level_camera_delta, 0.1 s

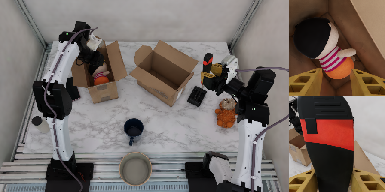R 242 599 443, -68 17 72, 73 -1 69, 35. L -210 799 632, 23 93 30, 94 -13 -32, 32. Camera 973, 2 87 49, 100 -3 0

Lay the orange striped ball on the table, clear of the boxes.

R500500500500500500465 L512484503513530495499
